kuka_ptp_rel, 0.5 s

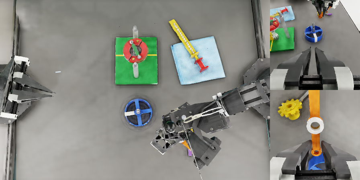R joints 19 14 20 6 57 -122, -134 -106 65, -8 -3 -100, -74 67 4, 14. L joints -11 -66 74 7 14 -7, -39 225 212, -14 -92 -36, -99 15 1, 5. Camera -152 -14 805, 20 2 -98, -1 -100 -3

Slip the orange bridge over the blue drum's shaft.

R: PTP_REL {A1 -2.23, A2 1.52, A3 -3.28, A4 -0.80, A5 2.81, A6 4.43}
R: GRIP(0.0)
L: GRIP(4.3)
